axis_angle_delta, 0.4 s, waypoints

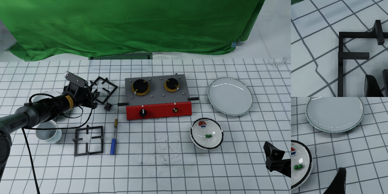R 211 -338 189, 74 -12 -66, -16 -99 0, 74. L 465 230 38, 66 -40 -64, -52 -85 0, 31. Camera 89 18 676, 49 1 -87, 1 -100 0

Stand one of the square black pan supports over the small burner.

right position: 0.0 0.0 0.0; gripper: 7.5
left position: 0.1 0.0 0.1; rotation: 0.57 -0.78 0.27 0.3; gripper: 2.6
